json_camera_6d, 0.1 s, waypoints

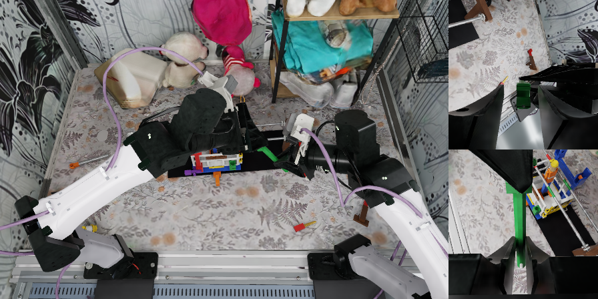R 127 25 760, -82 -10 56, 37 -84 40, 12. L 71 -21 726, 73 -21 65, 66 -5 -75, 42. Camera 963, -3 -49 -87
{"right": {"position": [0.127, 0.025, 0.760], "rotation": [-0.430, -0.533, -0.729, 0.367, -0.841, 0.398], "gripper": 0.012}, "left": {"position": [0.071, -0.021, 0.726], "rotation": [-0.192, -0.976, -0.101, 0.660, -0.052, -0.750], "gripper": 0.042}}

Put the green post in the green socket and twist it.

{"right": {"position": [0.128, 0.025, 0.761], "rotation": [-0.430, -0.533, -0.728, 0.370, -0.840, 0.396], "gripper": 0.000}, "left": {"position": [0.072, -0.019, 0.727], "rotation": [-0.198, -0.975, -0.103, 0.662, -0.056, -0.747], "gripper": 0.042}}
